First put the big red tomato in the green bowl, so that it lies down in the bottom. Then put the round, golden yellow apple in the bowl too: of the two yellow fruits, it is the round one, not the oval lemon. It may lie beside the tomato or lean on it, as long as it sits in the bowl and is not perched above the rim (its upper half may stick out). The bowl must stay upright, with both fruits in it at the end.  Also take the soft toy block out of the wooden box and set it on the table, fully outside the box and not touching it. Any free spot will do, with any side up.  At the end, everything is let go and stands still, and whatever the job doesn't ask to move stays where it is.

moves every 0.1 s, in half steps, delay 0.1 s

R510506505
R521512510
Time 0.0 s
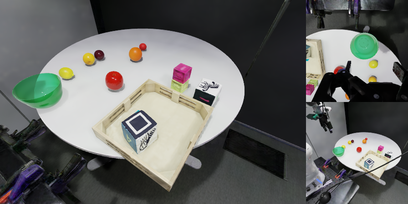C546 R386531345509600502416507553088e356435230

R544524520
R566534528500500502500
R581544533
R587550536
R585548538498498504500
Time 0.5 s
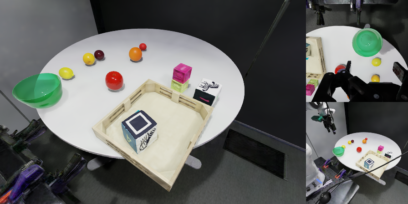C546 R394535348509600503416506555088e358433236

R583548541
R584544546496498504500
R586544548
R565532540
R565534540498498504500
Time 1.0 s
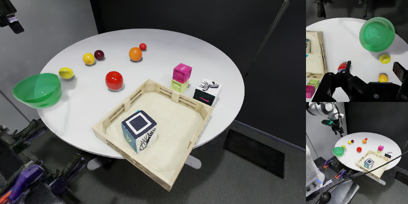C546 R408545354507600502417505555088e366429250

R569536540
R579540543
R565532536
R567538536498498504500
R569540538
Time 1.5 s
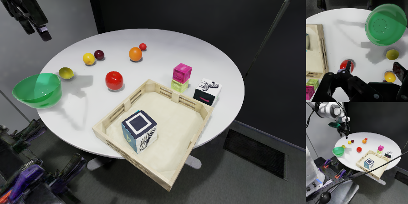C546 R419551359505600502417503556088e374428263

R579546543
R565536536
R567542536498496502500
R571544538498496504500
R579548541
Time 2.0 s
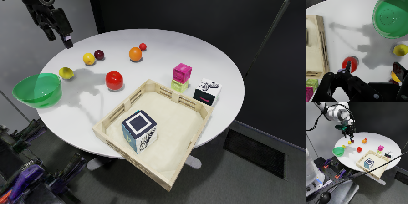C546 R430559364503600501417502556088e384430273

R565540534
R569546536
R571550538498498502500
R577554541
R563542534
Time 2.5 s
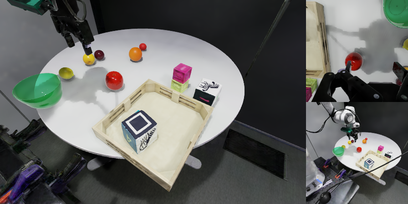C546 R441567369501600500417501556088e393434283

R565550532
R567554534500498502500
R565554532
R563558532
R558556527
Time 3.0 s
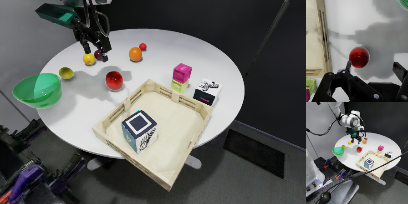C546 R450576373499600500418500557088e402440291

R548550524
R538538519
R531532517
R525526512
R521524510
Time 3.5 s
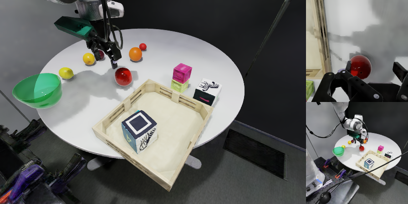C546 R456584376499600500418499557088e408446297

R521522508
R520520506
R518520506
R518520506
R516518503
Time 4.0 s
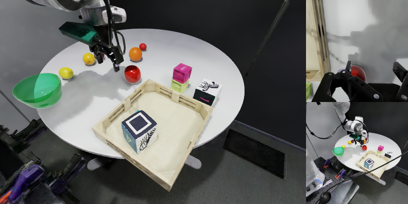C546 R457588377498600500418499557088e410448299

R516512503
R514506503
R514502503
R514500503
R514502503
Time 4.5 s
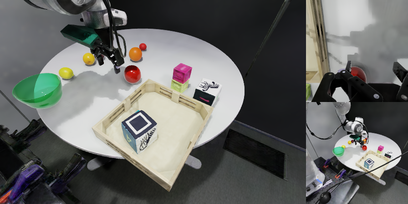C546 R457590377498600500418499557088e411449300

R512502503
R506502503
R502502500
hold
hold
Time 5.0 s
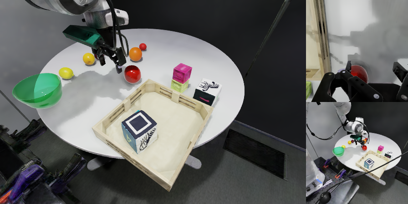C546 R459590378500600500417500556088e412450300

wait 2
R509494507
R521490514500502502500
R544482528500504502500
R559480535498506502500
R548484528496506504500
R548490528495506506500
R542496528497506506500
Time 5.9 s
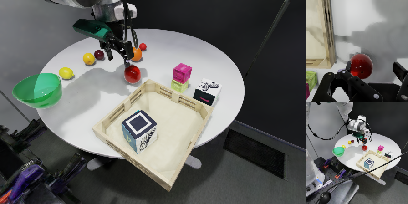C546 R467586383502600501418501557088e413452302

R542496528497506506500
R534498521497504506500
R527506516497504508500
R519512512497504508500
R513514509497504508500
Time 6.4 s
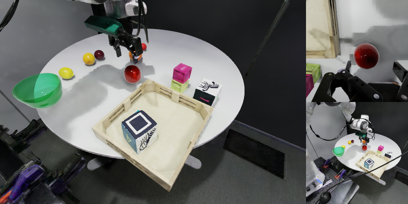C546 R475586387502600500419501559088e416456305

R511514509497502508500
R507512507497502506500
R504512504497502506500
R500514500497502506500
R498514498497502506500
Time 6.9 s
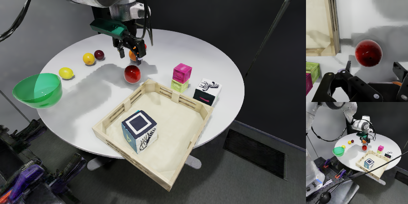C546 R477588389502600500419501559088e418460306

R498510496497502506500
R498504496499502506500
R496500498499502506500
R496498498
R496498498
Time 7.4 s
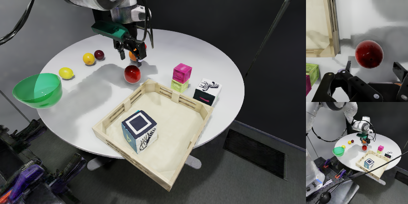C546 R478590389501600500419501559088e419461307

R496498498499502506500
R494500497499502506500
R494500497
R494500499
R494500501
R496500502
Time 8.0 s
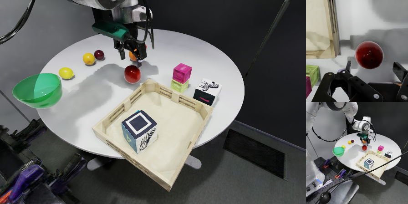C546 R477590389499600500420500560088e419461307

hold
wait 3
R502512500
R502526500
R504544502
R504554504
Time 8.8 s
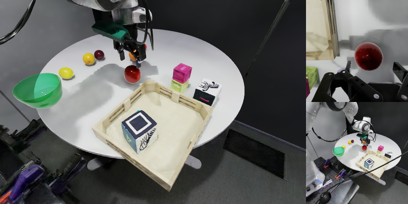C546 R477592388498600499420499560088e420462307

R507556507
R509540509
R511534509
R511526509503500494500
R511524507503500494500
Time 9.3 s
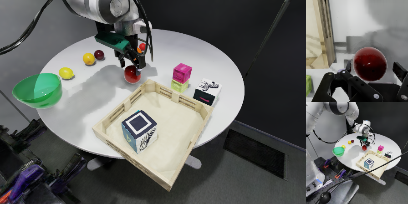C546 R476600388496600498420498560088e422467309

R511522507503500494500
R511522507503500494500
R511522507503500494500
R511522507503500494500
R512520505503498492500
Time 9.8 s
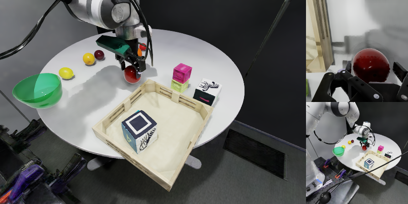C546 R476604388496600498420498560088e423469310

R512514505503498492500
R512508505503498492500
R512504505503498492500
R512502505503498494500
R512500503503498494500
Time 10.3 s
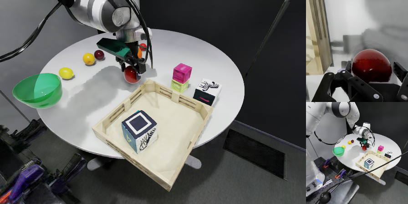C546 R476606389496600499420498560088e423470311

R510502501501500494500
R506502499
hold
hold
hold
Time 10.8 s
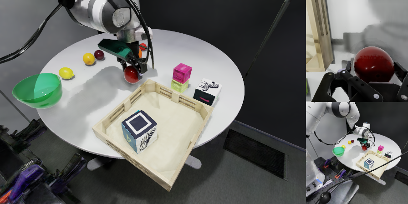C546 R478606389499600500420499560088e423471311

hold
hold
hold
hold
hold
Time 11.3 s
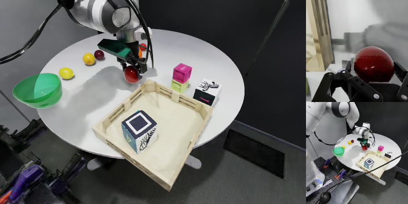C546 R478606389499600499420500560088e423471312

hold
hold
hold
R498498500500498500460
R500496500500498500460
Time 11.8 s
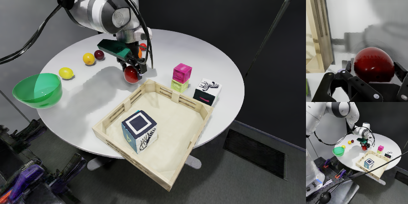C546 R477606389499600499420500560087e423471312

R498496500500500500460
R498498500500500500460
R498500498500500500460
R498500500500500500460
R498500500500500500460
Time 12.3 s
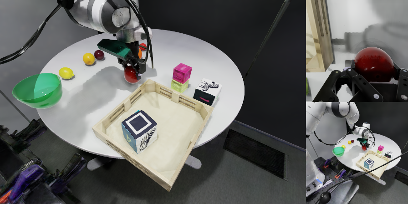C546 R478606389499600499420500560072e423470311

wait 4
R496486496
R495474492
R495444492
R499416494
R469406483500498502490
